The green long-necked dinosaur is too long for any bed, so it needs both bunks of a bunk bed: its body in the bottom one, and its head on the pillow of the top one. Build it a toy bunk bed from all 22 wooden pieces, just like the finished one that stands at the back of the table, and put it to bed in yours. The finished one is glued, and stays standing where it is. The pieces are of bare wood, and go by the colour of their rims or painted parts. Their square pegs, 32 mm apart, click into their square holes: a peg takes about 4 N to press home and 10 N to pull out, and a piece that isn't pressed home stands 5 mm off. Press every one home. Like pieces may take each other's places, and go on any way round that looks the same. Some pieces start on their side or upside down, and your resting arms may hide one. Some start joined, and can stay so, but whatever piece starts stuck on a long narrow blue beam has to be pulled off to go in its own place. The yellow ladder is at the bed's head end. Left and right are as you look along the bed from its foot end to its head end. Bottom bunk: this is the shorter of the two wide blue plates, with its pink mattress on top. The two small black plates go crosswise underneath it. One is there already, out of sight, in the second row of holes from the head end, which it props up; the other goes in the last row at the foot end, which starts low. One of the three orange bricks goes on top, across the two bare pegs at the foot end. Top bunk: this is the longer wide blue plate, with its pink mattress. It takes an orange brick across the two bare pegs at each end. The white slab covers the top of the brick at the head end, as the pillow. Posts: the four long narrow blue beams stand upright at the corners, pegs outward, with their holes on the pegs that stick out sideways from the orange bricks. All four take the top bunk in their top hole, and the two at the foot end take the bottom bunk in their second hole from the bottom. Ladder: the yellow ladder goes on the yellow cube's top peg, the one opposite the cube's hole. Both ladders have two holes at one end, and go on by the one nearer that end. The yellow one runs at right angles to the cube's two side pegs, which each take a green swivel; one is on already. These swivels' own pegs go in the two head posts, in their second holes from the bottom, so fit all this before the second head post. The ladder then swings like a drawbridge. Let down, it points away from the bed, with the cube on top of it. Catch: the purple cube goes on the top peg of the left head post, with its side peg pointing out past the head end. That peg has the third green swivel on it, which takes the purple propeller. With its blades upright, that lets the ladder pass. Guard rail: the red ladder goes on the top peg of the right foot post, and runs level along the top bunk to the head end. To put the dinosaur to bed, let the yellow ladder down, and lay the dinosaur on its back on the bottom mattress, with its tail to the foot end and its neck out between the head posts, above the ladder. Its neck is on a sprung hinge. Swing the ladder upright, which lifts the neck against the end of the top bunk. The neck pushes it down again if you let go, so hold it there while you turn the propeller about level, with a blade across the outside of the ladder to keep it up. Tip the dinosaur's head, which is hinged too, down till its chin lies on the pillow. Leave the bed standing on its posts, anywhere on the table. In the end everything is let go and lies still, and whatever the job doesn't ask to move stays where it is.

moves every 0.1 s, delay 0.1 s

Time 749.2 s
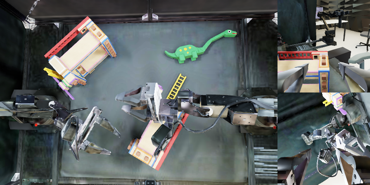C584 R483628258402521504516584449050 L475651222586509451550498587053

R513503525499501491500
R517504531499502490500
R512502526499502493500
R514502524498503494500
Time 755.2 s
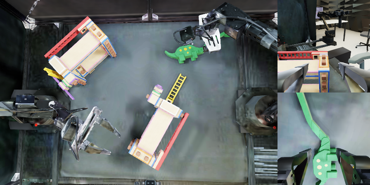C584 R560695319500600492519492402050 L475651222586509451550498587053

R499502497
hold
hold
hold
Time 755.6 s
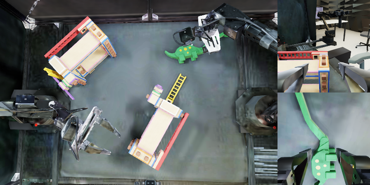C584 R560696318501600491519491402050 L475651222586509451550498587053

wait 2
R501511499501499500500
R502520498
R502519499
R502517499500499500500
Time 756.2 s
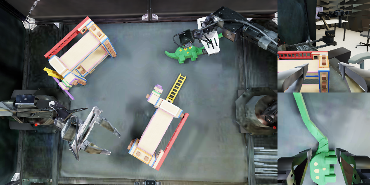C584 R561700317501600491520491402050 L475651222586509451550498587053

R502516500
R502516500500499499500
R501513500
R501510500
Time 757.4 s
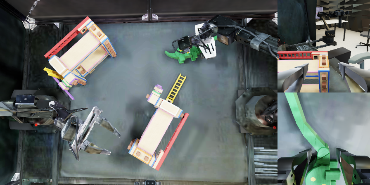C584 R561710316502600491521491403050 L475651222586509451550498587053

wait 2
R501500500501499500460
R500499500501499500460
R500499501501500500464
R500499500500500501477
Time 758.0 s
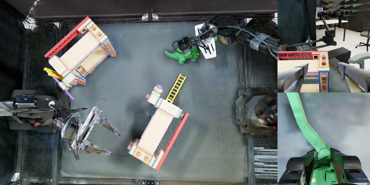C584 R562710316502600491522491403024 L475651222586509451550498587053

R500499500500500501477
R500499501500500500477
hold
hold
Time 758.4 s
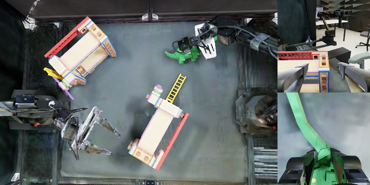C584 R562710316502600491522491403024 L475651222586509451550498587053

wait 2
R500489501
R499479501
R496468502501500502490 L508498512499494502505
R493460503503501503490 L517495525497488503505
R493470503502501503490 L516495523497489503500
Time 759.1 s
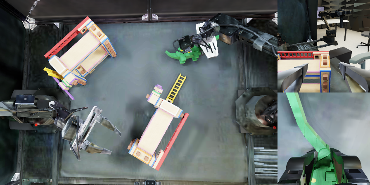C584 R562703316502600490522490403024 L477651225589510455545499589057

R484473498503501507490 L515496526497488503500
R474472493503500510490 L516496529496487503500
R470470491504500512490 L517496532496486504500
R468471489503501513490 L515496532496486504500
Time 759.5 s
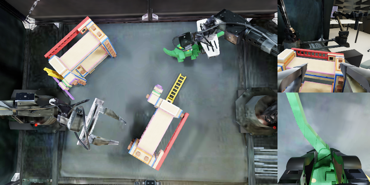C584 R556695313494599492522493403024 L482649234594512468532505595057

R467470488503501514490 L513497531496486504500
R466469487503501515490 L513496531495486504500
R473476490503501511490 L509497523496490503500
R474475488503501511490 L508498523496490503500
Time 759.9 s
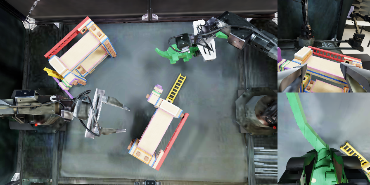C584 R548687309481598494522498402024 L485648243597515480518510598057

R473473487502501513490 L507498525496489503500
R470468484502501515490 L508497529495488504500
R477476487501501511490 L506498523497491503500
R478476486500500510490 L505498523496490503500
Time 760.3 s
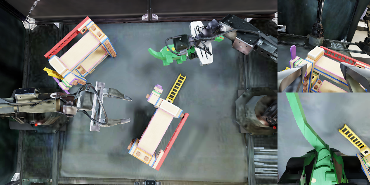C584 R538678303466594496521503402024 L488648252598518493504517598057

R477473484500500511490 L504499524495490504500
R473468481500499513490 L504499528495488504500
R477473486500499511490 L504498523496491503500
R476472487500499511490 L503499521496491503500
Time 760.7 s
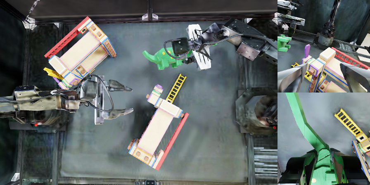C584 R532671297457590494522504403024 L489648259597523503491524597057

R475468486500498511490 L502499523495490504500
R472463482500497512490 L502500526494489505500
R478471487500498510490 L501499520495492503500
R478471486499497509490 L500499521495491504500
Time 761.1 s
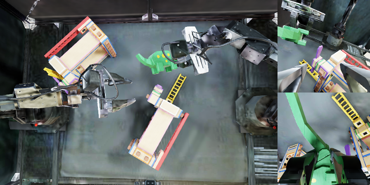C584 R525662292448585491525505403024 L489649266595528512479531593057

R477469485499496509490 L499500524493490505500
R477469484499495509490 L499500524493490505500
R476468481499493508490 L497500526492489505500
R474466480499492508490 L496501527490488506500
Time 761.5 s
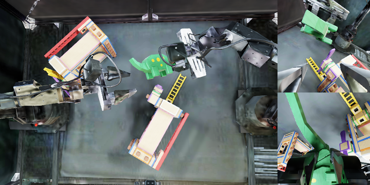C584 R520654286442581487529505405024 L489649273591534522465539585057

R478472485500493506490 L497501521491491505500
R478476483499492505490 L497501517490493505500
R476475482499490505490 L496500516488492504500
R474473479499488505490 L496499516487491503500
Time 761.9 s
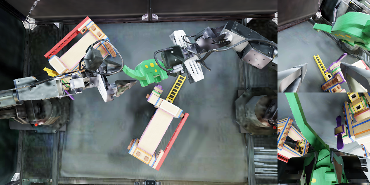C584 R513646280439577480538506408024 L488650280586543526454546576057

R481481485500492504490 L495500517486490504500
R489490493500496502490 L494501517485489505500
R493495499 L493500516483489506500
R495496501 L493499513482490506500
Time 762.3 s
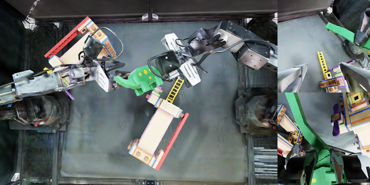C584 R510642276440576475545507411024 L486651285580553528442556559057

R495496501 L494498510481491505500
R495497501 L494495507480492504500
R496498500 L496493503479493503500
R497499500 L496491501479494503500
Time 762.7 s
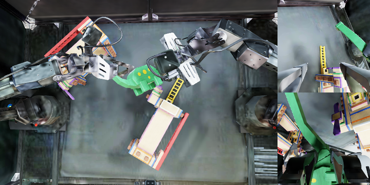C584 R509642276439576475545507411024 L484651287574564521434565537057

R498499500 L498487498479495502500
L499484496479496501500
L500480494478497500500
L501477493478498499500
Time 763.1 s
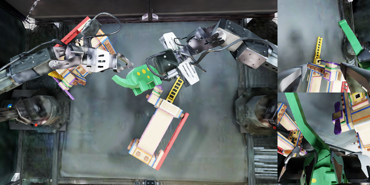C584 R509641276439575475545507411024 L484647285572568509431571517057

L502472491478499498500
L502469491478500497500
L501465489478502496500
L500463490479503496500
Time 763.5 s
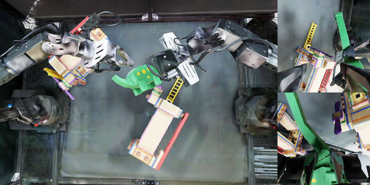C584 R509641276439575475545507411024 L485638282574567491433574496057

L500473492486502497500
L499476493490503497500
L499477493491503497500
L498476494491503496500
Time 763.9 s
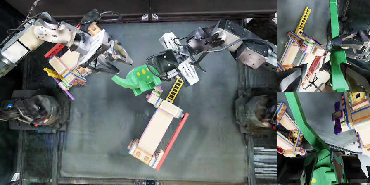C584 R509641276439575475545507411024 L485629280576561477435574484057

L498480495492502497500
L501485495494502497500
L503489494496502498500
L504491494497502498500
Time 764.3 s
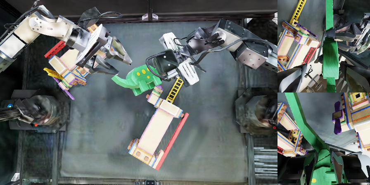C584 R509641276439575475545507411024 L485624278577556470437575478057

L505493493497502498500
L505493492497503498500
L505492491497503498500
L503493492498502498500
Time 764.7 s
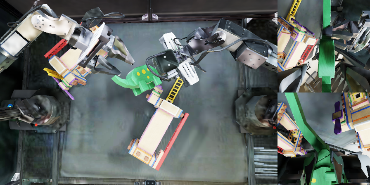C584 R509641276439575475545507411024 L487622277578554467438575476057

L502495493
L500495495
L500496496
L500498496
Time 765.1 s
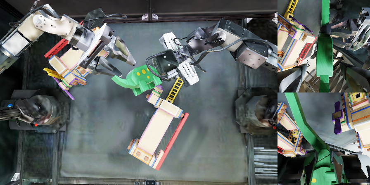C584 R509641276439575475545507411024 L488622276578552465439575475057

L499496496
L500497496
L499497498
L499498498
L499498499
